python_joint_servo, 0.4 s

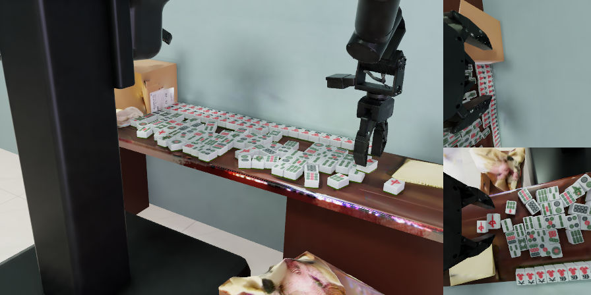R joints -97 -94 134 -107 -6 22 46, 265 -515 67, 0 1 -100, 98 -18 0, 45. L joints 20 15 18 -161 45 80 18, 380 227 269, 82 -11 -56, -13 -99 -1, 82. Camera -800 -779 534, 77 50 -39, 55 -84 0
right.servo_j([-1.697, -1.634, 2.341, -1.869, -0.102, 0.381, 0.798])
right.gripper.move(0.045)
left.servo_j([0.342, 0.270, 0.308, -2.817, 0.793, 1.389, 0.320])
left.gripper.move(0.082)

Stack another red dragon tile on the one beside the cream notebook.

right.servo_j([-1.696, -1.630, 2.339, -1.816, -0.104, 0.334, 0.802])
right.gripper.move(0.032)
